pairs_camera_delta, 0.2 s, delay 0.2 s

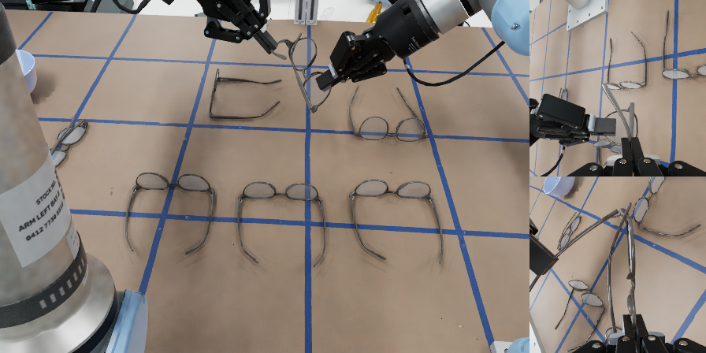R 97 -152 697, -74 44 51, 60 11 79, 4. L 6 -202 665, 67 68 29, -72 50 48, 3. Camera 572, 1 -70 -72

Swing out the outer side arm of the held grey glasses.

R: position x=+0 y=-2 z=+0 rotation rx=+12.4 ry=-7.4 rz=-8.4 grip=-4 | L: position x=-22 y=-18 z=-27 rotation rx=-12.6 ry=+4.5 rz=+6.1 grip=-3
